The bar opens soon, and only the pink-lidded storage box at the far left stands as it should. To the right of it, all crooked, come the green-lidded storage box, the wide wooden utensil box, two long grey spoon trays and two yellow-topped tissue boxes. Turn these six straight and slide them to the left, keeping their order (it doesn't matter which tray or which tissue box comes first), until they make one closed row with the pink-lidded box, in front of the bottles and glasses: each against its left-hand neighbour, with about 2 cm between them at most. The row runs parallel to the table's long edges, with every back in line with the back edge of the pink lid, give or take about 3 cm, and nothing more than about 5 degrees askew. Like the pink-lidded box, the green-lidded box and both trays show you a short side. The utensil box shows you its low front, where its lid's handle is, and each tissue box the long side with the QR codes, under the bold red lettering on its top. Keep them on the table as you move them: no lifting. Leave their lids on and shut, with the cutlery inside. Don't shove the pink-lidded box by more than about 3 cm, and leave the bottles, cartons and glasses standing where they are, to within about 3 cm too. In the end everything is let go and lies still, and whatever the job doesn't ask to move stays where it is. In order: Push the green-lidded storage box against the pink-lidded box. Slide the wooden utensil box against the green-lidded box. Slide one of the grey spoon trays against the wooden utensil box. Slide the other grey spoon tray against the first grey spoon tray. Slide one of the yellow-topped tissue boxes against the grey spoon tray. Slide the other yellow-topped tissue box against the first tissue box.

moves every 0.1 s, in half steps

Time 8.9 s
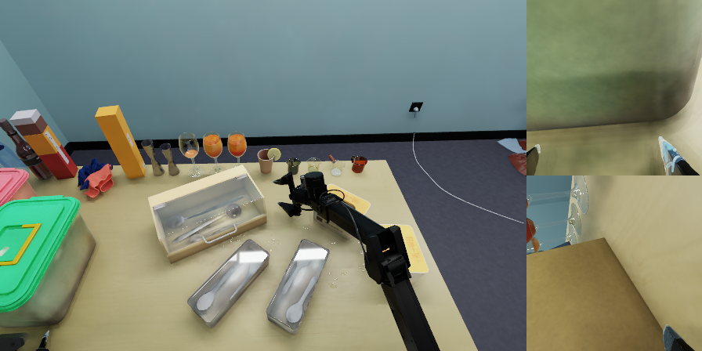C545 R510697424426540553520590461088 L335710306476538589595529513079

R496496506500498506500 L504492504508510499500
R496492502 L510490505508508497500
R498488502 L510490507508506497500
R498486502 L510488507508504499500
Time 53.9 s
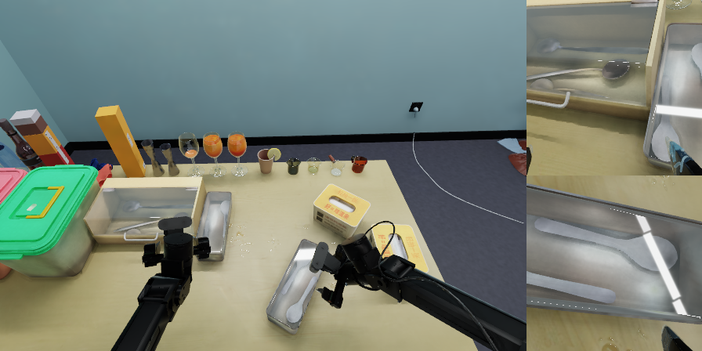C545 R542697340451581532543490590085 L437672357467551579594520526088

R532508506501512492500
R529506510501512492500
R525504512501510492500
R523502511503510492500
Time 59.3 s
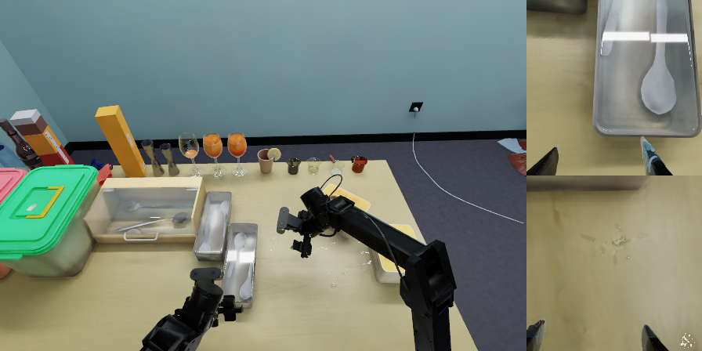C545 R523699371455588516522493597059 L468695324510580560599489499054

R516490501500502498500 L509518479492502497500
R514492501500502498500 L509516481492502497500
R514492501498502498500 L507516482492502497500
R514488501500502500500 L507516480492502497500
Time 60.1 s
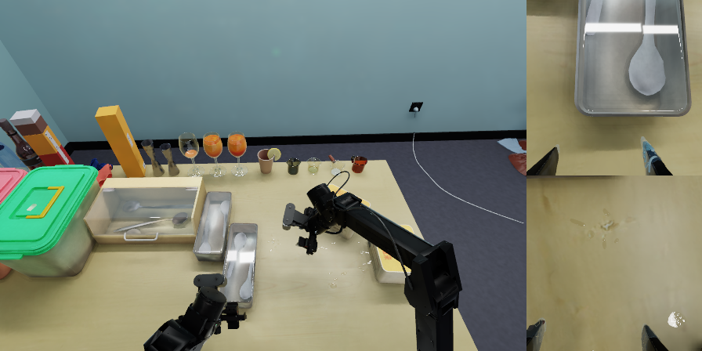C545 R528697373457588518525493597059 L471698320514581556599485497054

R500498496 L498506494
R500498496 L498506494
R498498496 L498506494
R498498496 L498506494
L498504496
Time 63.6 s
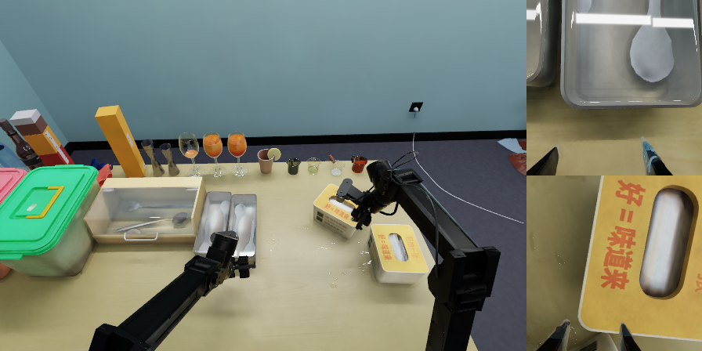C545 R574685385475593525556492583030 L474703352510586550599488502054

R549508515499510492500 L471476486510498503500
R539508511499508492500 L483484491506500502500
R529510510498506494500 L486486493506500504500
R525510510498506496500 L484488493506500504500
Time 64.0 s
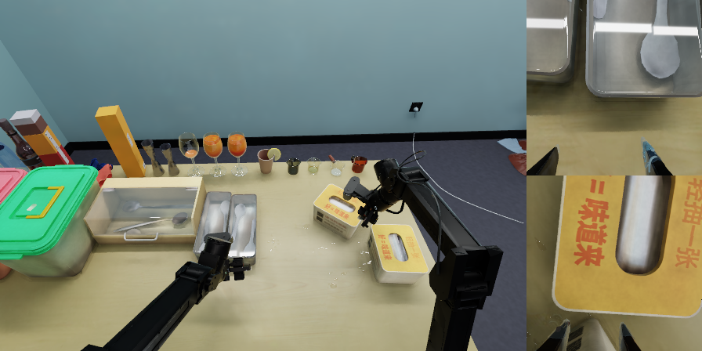C545 R580686386478594526559491580030 L471700350509584553599488502054

R525512510498506496500 L482488493
R527510510498506496500 L484488495
R523510510498506494500 L488490495504500502500
R522510507498506494500 L488492493
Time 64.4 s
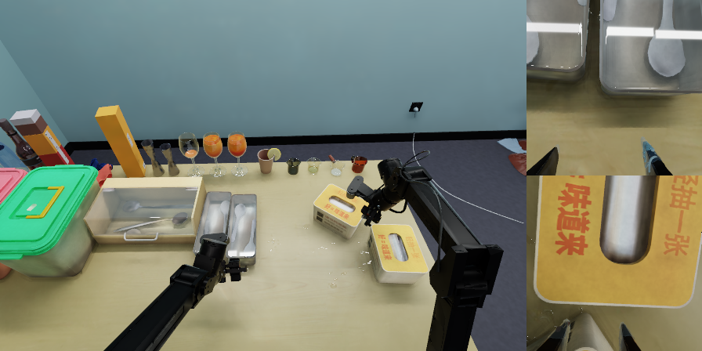C545 R583686387480594526561491579030 L468699349508583555599489502054

R522510507498506496500 L488492495504500502500
R522510507498504496500 L490490497
R518508507 L494494498
R510508505 L496496498
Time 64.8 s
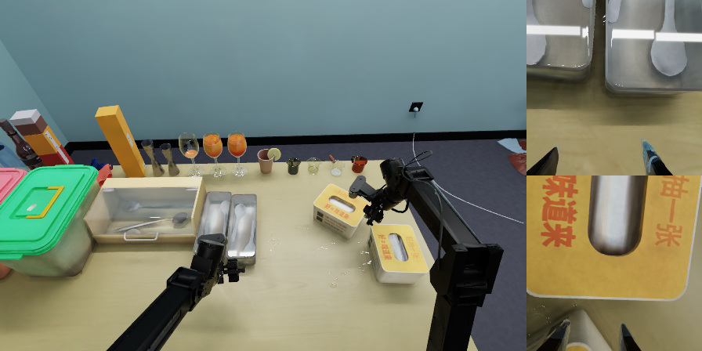C545 R585687388481595526562491578030 L467698348508583556599489502054

R508508503 L496498500
R508508503
R508506503
R508506503
R506506502
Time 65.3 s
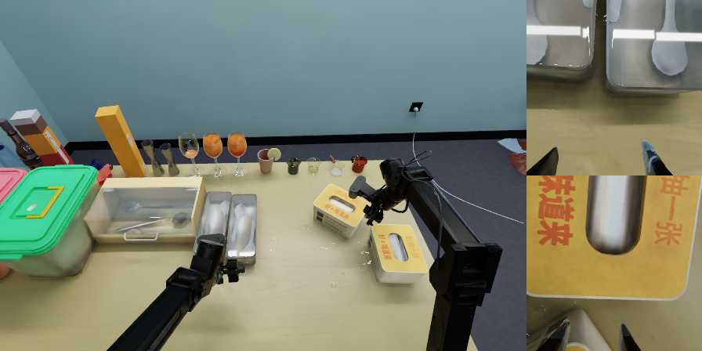C545 R586688388482595526562491578030 L467698348508583556599490502054

R504504500
hold
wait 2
R509516509
R519532519
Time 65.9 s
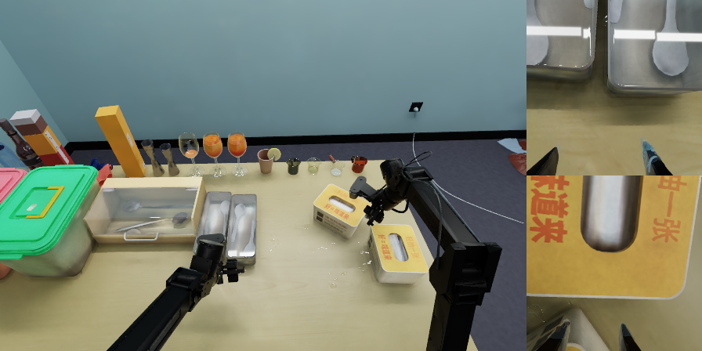C545 R587689389483595526563490577030 L467697348507582556599490502054

R524548528
R524554534
R510544535502500500500
R498532536
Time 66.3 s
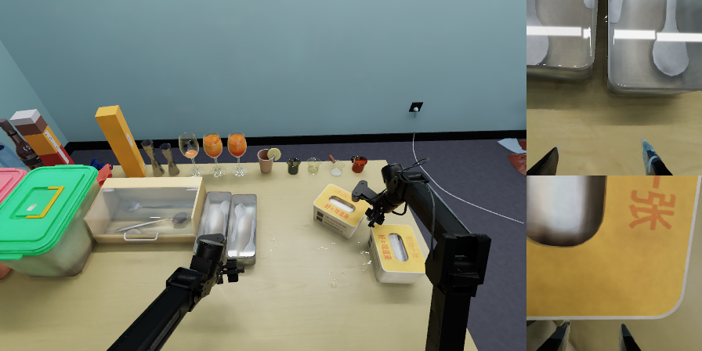C545 R592699395484595525563490577030 L467697348507582556599490502054

R479510541508490501500
R463502544512482501500
R449500549514470501506
R436498556516462501506
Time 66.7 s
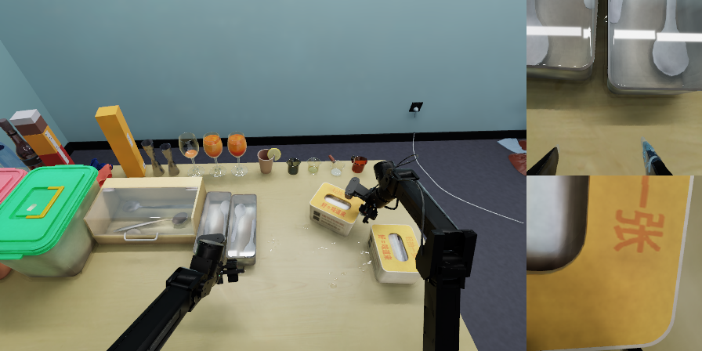C545 R587701403483594529554484583033 L467697348507582556599490502054

R427500551518458501508
R423500545516458503505
R419498541516458505508
R420498535516460505505
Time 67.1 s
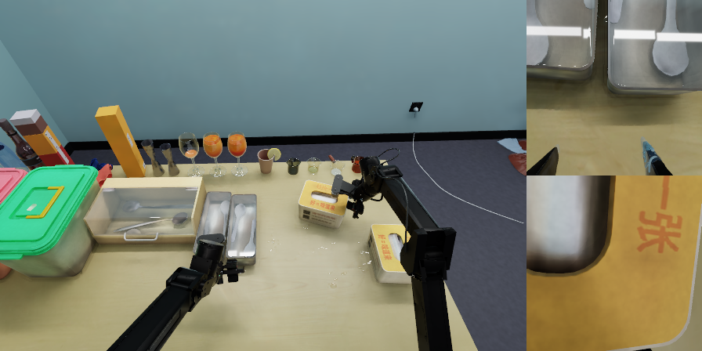C545 R576702412477591534533475591042 L467697348507582556599490502054

R441498518510472505500
R445498513510476507505
R449498513510478507505
R447496515512478507500
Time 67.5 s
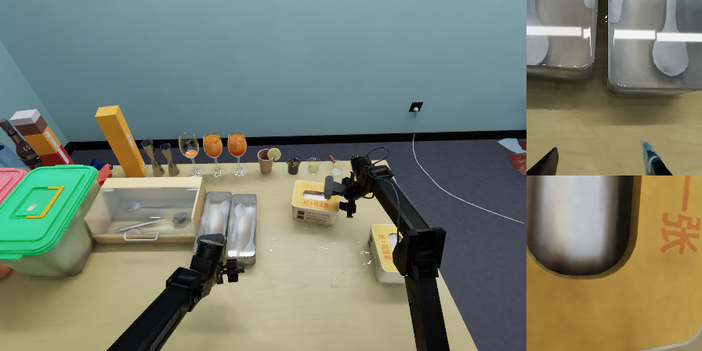C545 R569703415473590535521470593048 L467697348507582556599490502054

R447496511509480509500
R453494507507482508500
R460494505505484508500
R464494504506486506500
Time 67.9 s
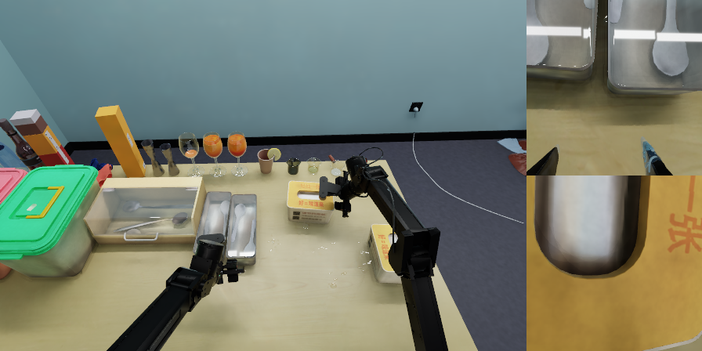C545 R564703417469588536513466593048 L467697348507582556599490502054

R464494502504488506500
R464494502506488506500
R464496500503488508500
R468496500503490508500
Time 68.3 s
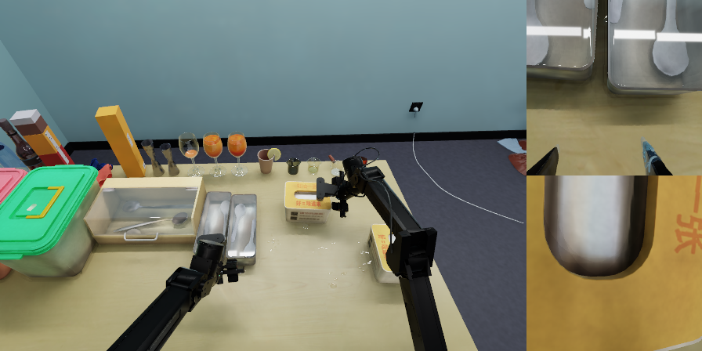C545 R561704418467587537509465593048 L467697348507582556599490502054

R474492500503492508500
R478492499502494506500
R480494497502494506500
R480494497500494506500
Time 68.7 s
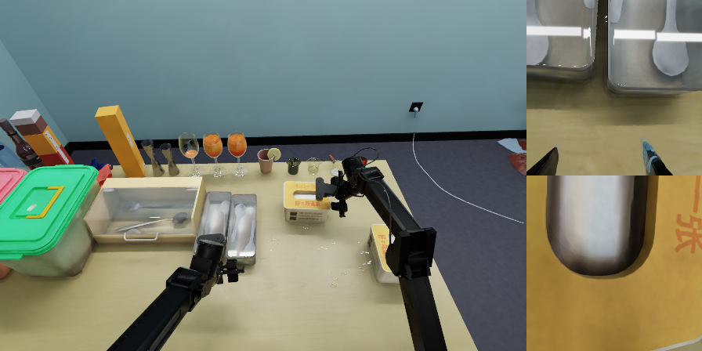C545 R561704418466587537508464593048 L467697348507582556599490502054

R482492497500496506500
R484492497500496506500
R490496497
R496498500
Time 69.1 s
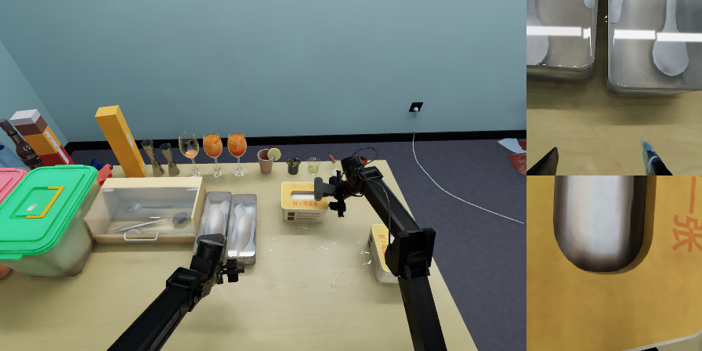C545 R558703417463586536507464593048 L467697348507582556599490502054

hold
hold
hold
hold
R480502501504494500505
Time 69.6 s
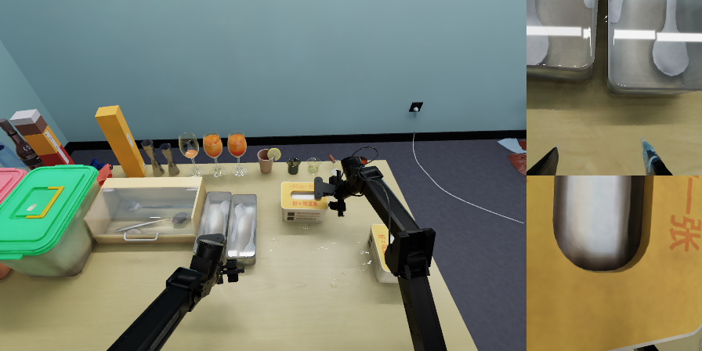C545 R558703418463586536507464593049 L467697348507582556599490502054

R460502501508486503505
R436502500510482505505
R426502497512480507500
R429504489512484505500
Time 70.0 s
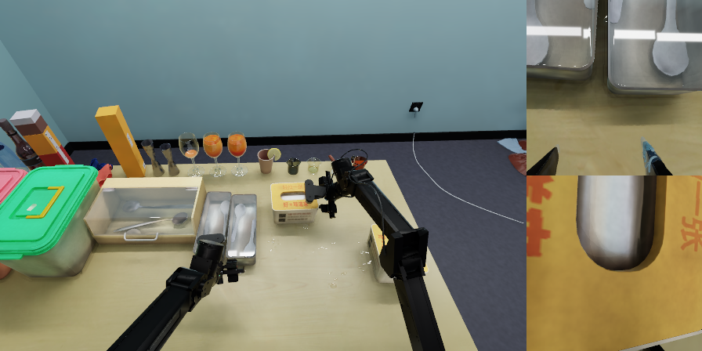C545 R547704417457583536499460591055 L467697348507582556599490502054

R441502486512490505500
R460488493512496505500
R470480496512502505495
R478484493510506503495
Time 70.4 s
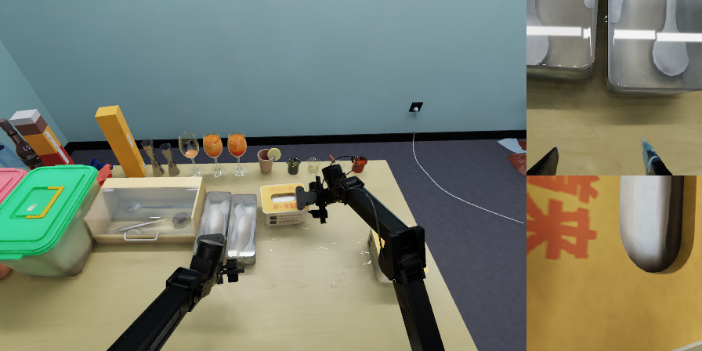C545 R539706414454580538496456590052 L467697348507582556599490502054

R481486491508508503500
R482486493508506501500
R492488499506506500500
R498488502506508500500
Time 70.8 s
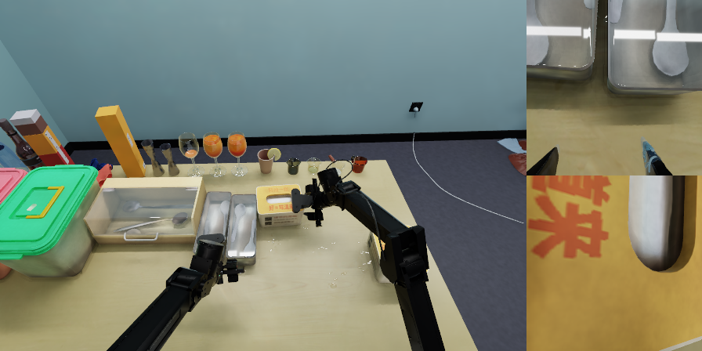C545 R536705412453579540498454589051 L467697348507582556599490502054

R498488500506508500500
R494488498506510498500
R492488496506510498500
R492488497506508500500
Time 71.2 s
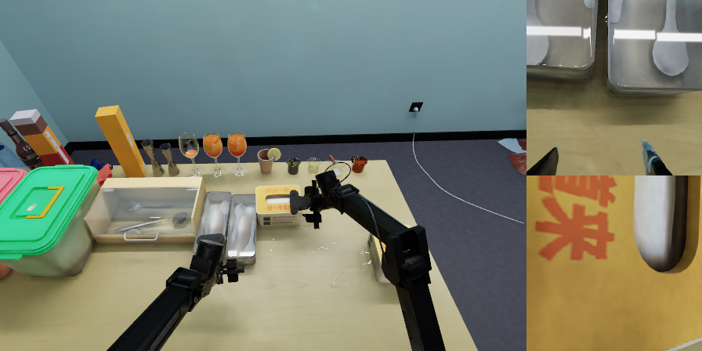C545 R535706410456579543501453588051 L467697348507582556599490502054

R494488502506506502500
R496488504
R496486504
R496486504
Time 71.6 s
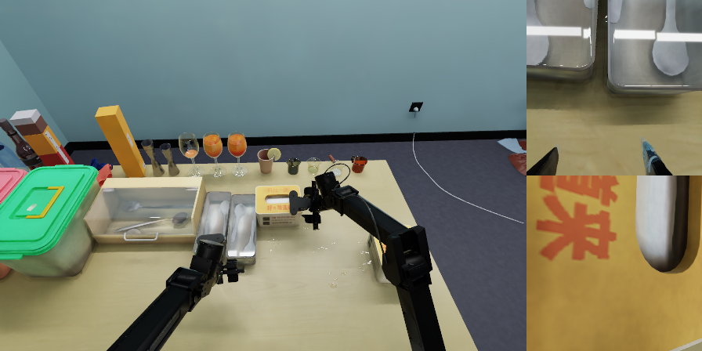C545 R534706410456578544502452588051 L467697348507582556599490502054

R498486504
R498486504
R498486504
R498490504
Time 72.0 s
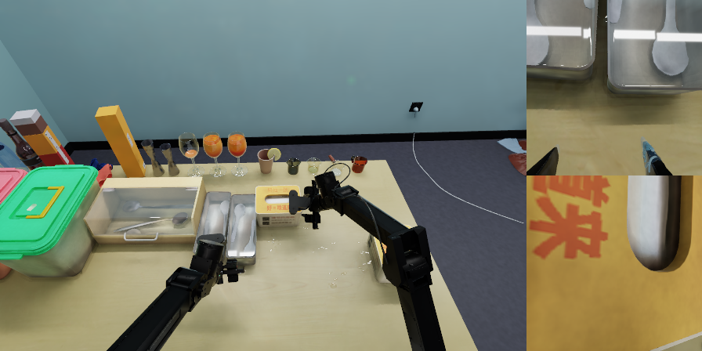C545 R534705410456578545503451587051 L467697348507582556599490502054

R498494502
R498496502
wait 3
R515494491500504500500 L487488491506498500500
R529490482500508500500 L473476482510498503500
